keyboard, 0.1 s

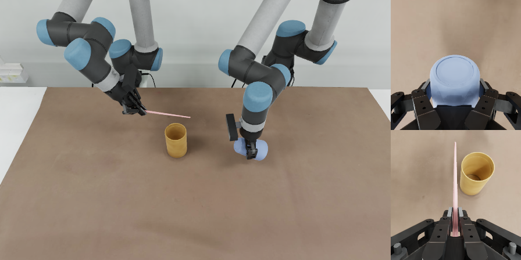R -183 684 579, 47 88 2, 1 2 -100, 7. L 200 783 485, 8 100 1, -8 -1 100, 65. Camera 870, 1 81 58, 100 -1 0

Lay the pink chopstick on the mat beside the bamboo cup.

R> d1 f5 w2 l1 x7 L> a6 w2 j3 x40
